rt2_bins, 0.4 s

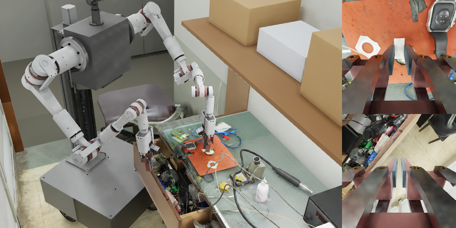R 478 -256 108, 8 2 -100, 20 -98 0, 7. L 587 59 52, 0 0 -100, -77 64 0, 17. Camera 1298 -1298 1292, -46 68 -56, 83 56 0

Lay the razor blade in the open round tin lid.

0 128 128 128 128 128 128 231 130 141 125 128 128 128 231
